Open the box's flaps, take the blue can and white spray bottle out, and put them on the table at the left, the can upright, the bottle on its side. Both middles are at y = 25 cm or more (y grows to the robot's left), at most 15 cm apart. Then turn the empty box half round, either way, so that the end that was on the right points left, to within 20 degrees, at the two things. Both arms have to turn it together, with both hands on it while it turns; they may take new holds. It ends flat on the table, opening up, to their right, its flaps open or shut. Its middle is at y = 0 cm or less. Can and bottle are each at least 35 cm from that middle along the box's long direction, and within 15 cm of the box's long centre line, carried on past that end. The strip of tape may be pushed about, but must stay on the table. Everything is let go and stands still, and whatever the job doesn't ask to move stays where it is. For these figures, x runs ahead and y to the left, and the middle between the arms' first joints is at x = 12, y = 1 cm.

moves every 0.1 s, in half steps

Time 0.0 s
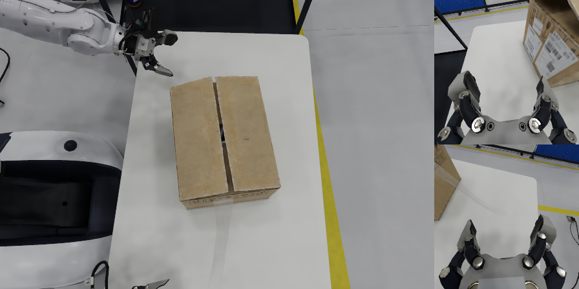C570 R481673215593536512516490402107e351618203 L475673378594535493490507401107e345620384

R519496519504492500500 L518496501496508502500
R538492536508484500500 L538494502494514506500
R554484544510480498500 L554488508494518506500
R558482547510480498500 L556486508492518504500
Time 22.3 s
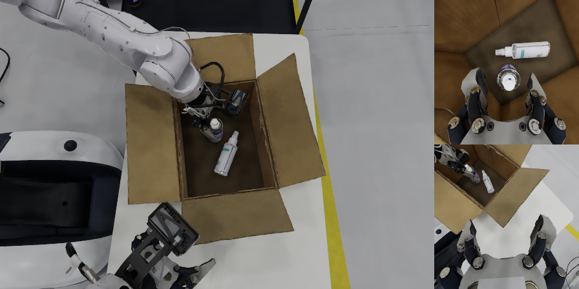C570 R491633252549571551572500431107e395605178 L504682327546586478457499410076e408623380

L496526496502502502492
L498512496502500500460
L498506496500500500460
L498502496500500500460
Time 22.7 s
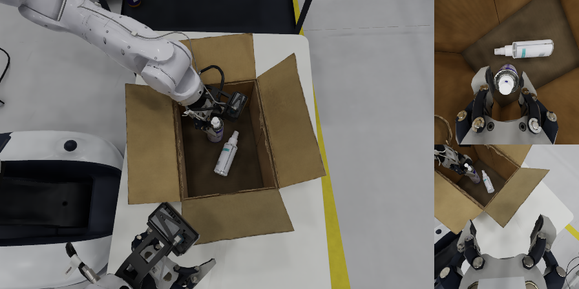C570 R491633252549571551572500431107e395605178 L504684327546586478457500410048e408623380

L498502496500500502460
L498484496500500502460
L498466496500500502460
L504434504498500498490
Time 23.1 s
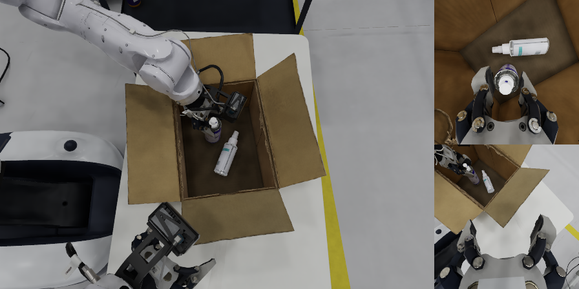C570 R491633252549571551572500431107e395605178 L502681326543587478457499410048e408622380

L509414516
L511402524496498494490
L509398524496500494490
L509400532498500494490
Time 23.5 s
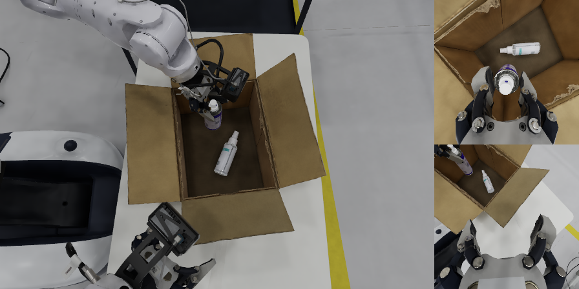C570 R491633252549571551572500431107e395605178 L503663330545586476457498410048e408619386

L509402534498498494490
L507418534
L507430530
L505460518
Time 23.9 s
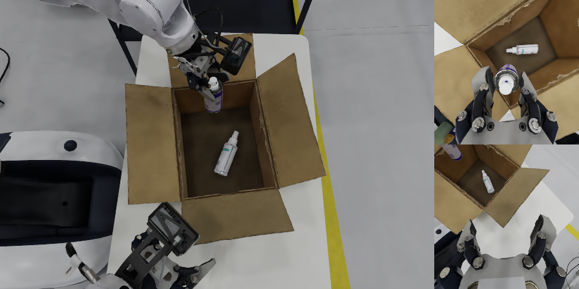C570 R491633252549571551572500431107e395605178 L503649336547585476458498409048e409616391

L506482508e503488516
Le501492512
hold
hold
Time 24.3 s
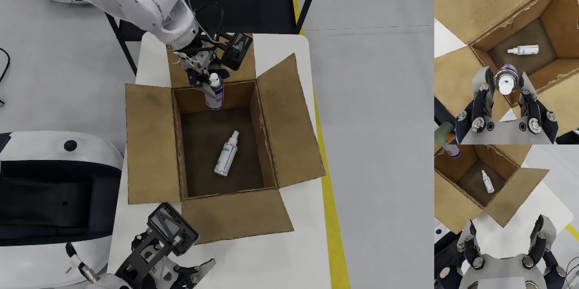C570 R491633252549571551572500431107e395605178 L503648337547585476458498409048e410615392

hold
hold
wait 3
L499476518
L498454536498500498490
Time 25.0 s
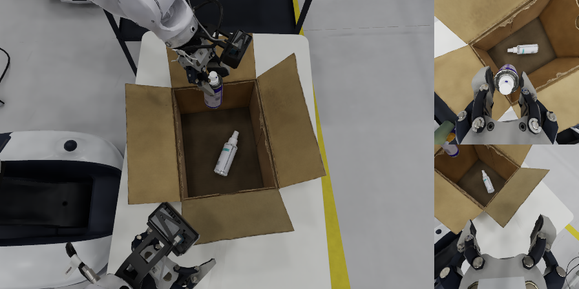C570 R491633252549571551572500431107e395605178 L503645339547585476457497410048e410613394

L503428562
L501418578502498496490e495444562
L503422580504498496490e495436566
L503436578504498496490
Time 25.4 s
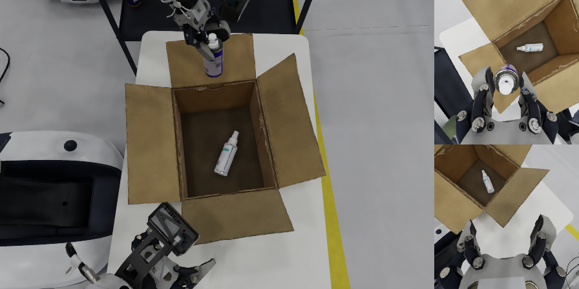C570 R491633252549571551572500431107e395605178 L503631353548584476458499409048e409604404

L499454566
L501458566502498498490e482452543
L499468568504498498490e480446545
L499478576506496498490
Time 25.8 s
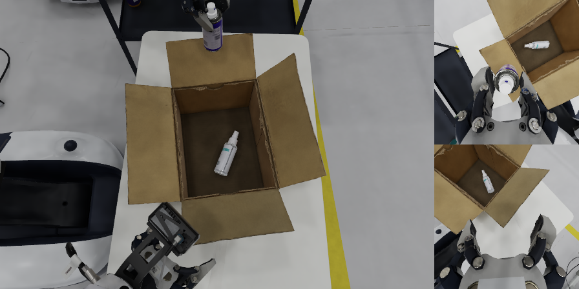C570 R491633252549571551572500431107e395605178 L502623365549584478458501409048e405595412

L497492572504498500490
L499498574504498500490
L499516572504496502490e473464527
L497526568504496502490e473466525
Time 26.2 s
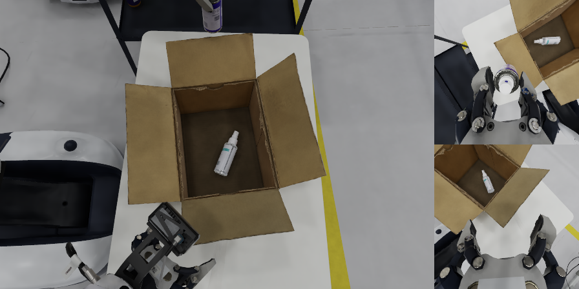C570 R491633252549571551572500431107e395605178 L502624379550585481459503409048e400590417

L495544562504496504490
L498554552
L496564542502496504490
L496568536502496504490
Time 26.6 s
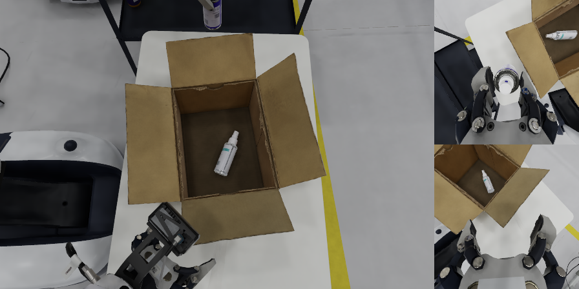C570 R491633252549571551572500431107e395605178 L502634388549585483461504408048e396589419

L497572526
L497574522500498504490
L497576514
L498576510498498504490
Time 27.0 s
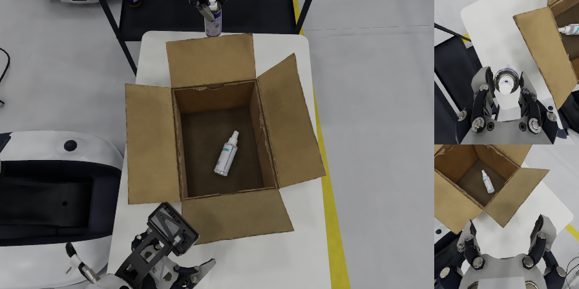C570 R491633252549571551572500431107e395605178 L503647392549586483462503407048e395592418

L498576508
L498576508498498504490
L496576506
L496576504498498504490
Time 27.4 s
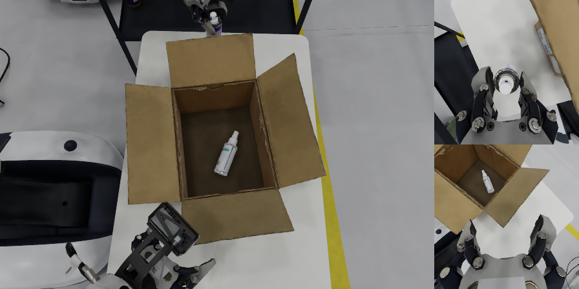C570 R491633252549571551572500431107e395605178 L503661394548586483463502407048e396596415

L496576504
L498576504498498502490
L496548502
L494542500
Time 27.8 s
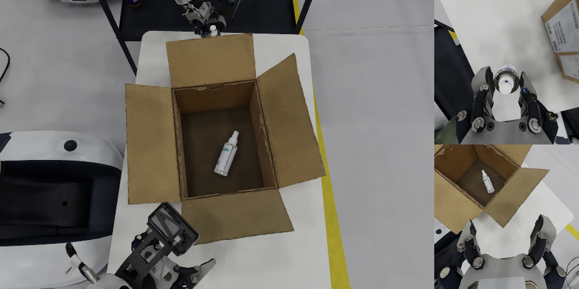C570 R491633252549571551572500431107e395605178 L503673394547586483464501407048e397600412

L500542502498500502490
L496548502
L498530502
L500522500
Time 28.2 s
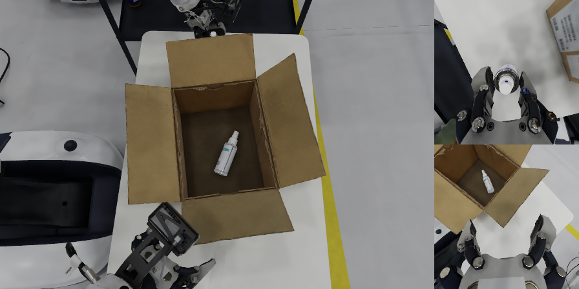C570 R491633252549571551572500431107e395605178 L503680395547587482464500407048e398603410

L500522500
L498524498
L498520498
L498518498
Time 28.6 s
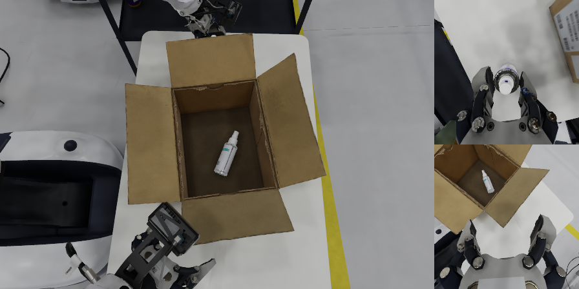C570 R491633252549571551572500431107e395605178 L503683395547587482464500407048e399604409

L498518500
L498518500
L498516498
L500508498
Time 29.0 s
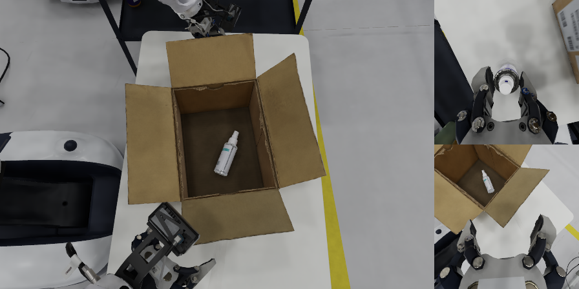C570 R491633252549571551572500431107e395605178 L503686395547587482464500407048e399605408

L498506498
L496506498
L496504498
L498504498
L498504500
L498504498
L498504498
L498504500
L498502500498500500528
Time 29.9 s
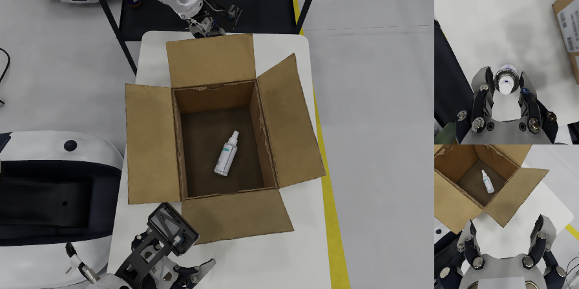C570 R491633252549571551572500431107e395605178 L503686395547586482464500407049e400605408

L498502500498500500528
L496474500500500502526
L500442500500502500511
L504406504502514498500
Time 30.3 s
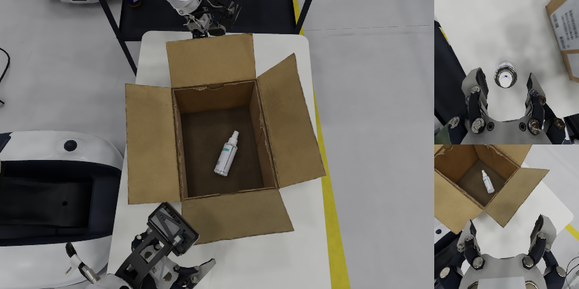C570 R491633252549571551572500431107e395605178 L501680394545587480462499408075e399602410

L502388506504524498500
L506376500506530498500
L506376492506532498500
L509386478508534496500
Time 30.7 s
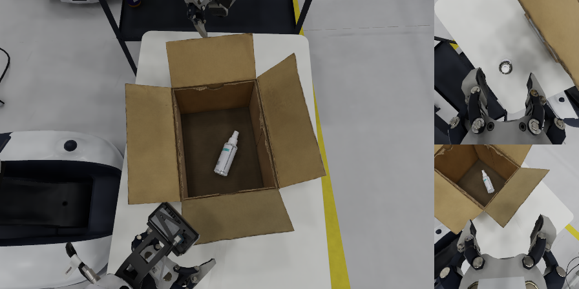C570 R491633252549571551572500431107e395605178 L501658392539589475443502418076e399595415

L509396470510536494500
L508420454510536496500
L508440448510532496500
L507466434508530496500
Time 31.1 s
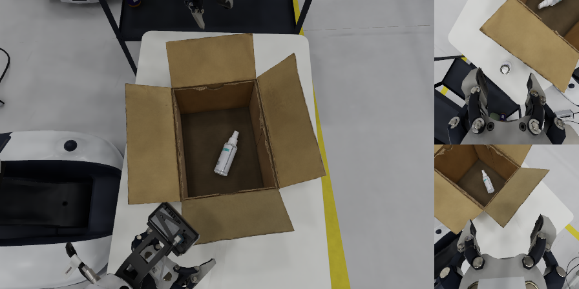C570 R491633252549571551572500431107e395605178 L502644383534590472425508435076e404592415

L507478430508530496500
L507492428510528496500
L509498428510526496500
L507508428508524496500
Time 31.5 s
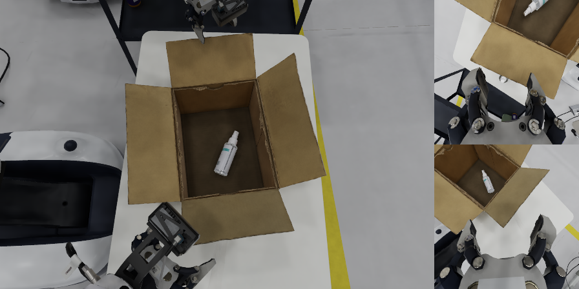C570 R491633252549571551572500431107e395605178 L503643369531591473414514451076e410594411

L507512432508522496500
L505518432508522498500e531500481
L507520432508522498500e533496479
L507526438508520496500
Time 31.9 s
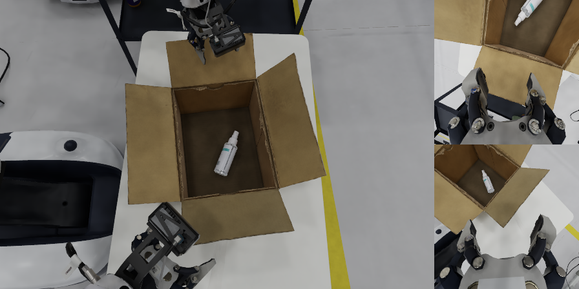C570 R491633252549571551572500431107e395605178 L505647356528592474408518465076e416595406

L507528438506520498500
L505530438506520498500
L507532438508518498500
L505534440508518498500e531498471
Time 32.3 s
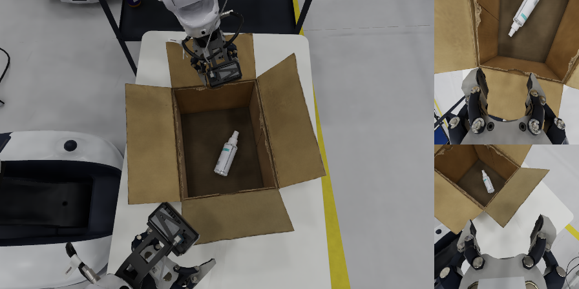C570 R491633252549571551572500431107e395605178 L506653345526593475405521477076e421598399

L507534440506518498500e531494471
L506538448508518498500
L506540444508518500500
L504540444506518500500
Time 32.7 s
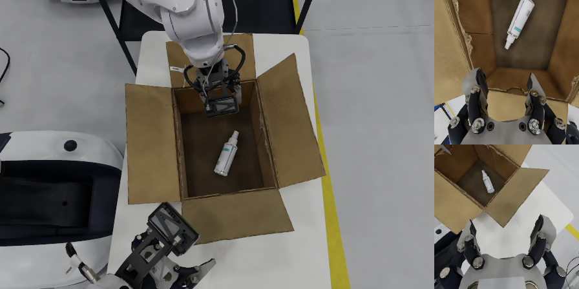C570 R491633252549571551572500431107e395605178 L507661333524594477403523491076e427599392

L506540446506518498500e530494463
L506544450506518498500e532488463
L508546454508518498500
L506548454508518500500
